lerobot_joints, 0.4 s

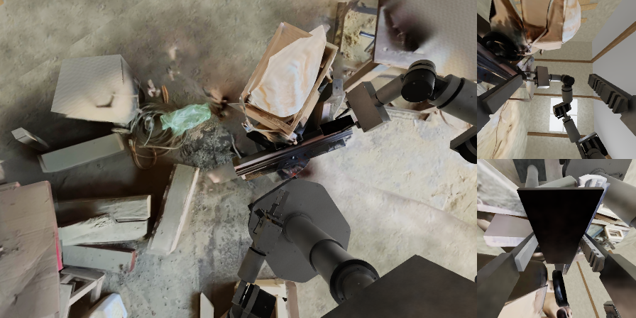R joints 151 -72 24 49 90 -73 -52, 457 -293 1104, -6 51 -86, -95 23 20, 45. L joints -83 -87 145 -118 -7 24 -82, 393 45 1306, 53 -85 -4, 5 -1 100, 78. Camera 524 109 2029, 3 -2 -100, -54 -84 0
{"right_j1.pos": 151.5, "right_j2.pos": -72.1, "right_j3.pos": 23.9, "right_j4.pos": 49.3, "right_j5.pos": 90.5, "right_j6.pos": -73.2, "right_j7.pos": -52.4, "right_grip.pos": 57, "left_j1.pos": -83.0, "left_j2.pos": -87.0, "left_j3.pos": 145.1, "left_j4.pos": -117.8, "left_j5.pos": -6.8, "left_j6.pos": 23.8, "left_j7.pos": -81.6, "left_grip.pos": 100}

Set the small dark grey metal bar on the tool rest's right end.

{"right_j1.pos": 150.1, "right_j2.pos": -73.2, "right_j3.pos": 27.6, "right_j4.pos": 48.7, "right_j5.pos": 87.2, "right_j6.pos": -74.2, "right_j7.pos": -52.9, "right_grip.pos": 79, "left_j1.pos": -83.0, "left_j2.pos": -87.0, "left_j3.pos": 145.1, "left_j4.pos": -117.8, "left_j5.pos": -6.8, "left_j6.pos": 23.8, "left_j7.pos": -81.6, "left_grip.pos": 100}
